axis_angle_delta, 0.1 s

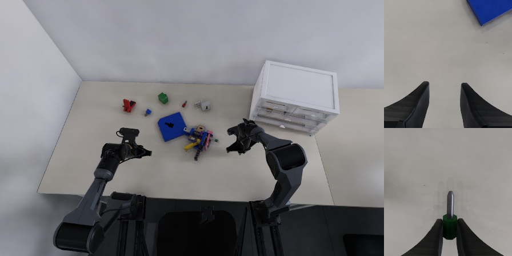R 269 -215 42, -9 -9 -99, 33 -94 6, 12. L 215 275 164, 38 -4 -92, -11 -99 0, 29. Camera -93 13 992, 46 2 -89, 3 -100 -1

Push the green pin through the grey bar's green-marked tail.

right position: 0.4 4.4 0.2; rotation: 0.08 -0.29 -0.95 8.3; gripper: 0.0
left position: 0.0 0.0 0.0; gripper: 2.9
